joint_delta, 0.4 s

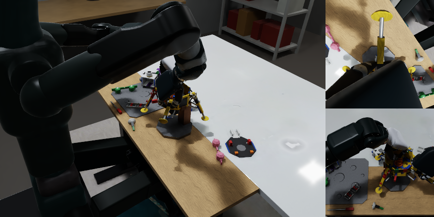R joints -114 -43 135 1 -82 -11 -51, 394 -129 184, 8 10 -99, -72 69 1, 11, tips -31 66 212, -23 95 206, -28 67 143, -46 80 131, -69 90 130. L joints -76 22 -57 9 29 -6 -47, 473 -48 184, -3 -21 -98, 64 -76 14, 2, tips 10 83 215, 3 108 212, 16 74 153, 34 84 140, 58 94 142. Camera -34 -789 747, 42 69 -58, 85 -52 -1

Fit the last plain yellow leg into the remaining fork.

R514498501488492515522489t500500500i500500500m500500500 L505497496502501497502498t500500500i500500500
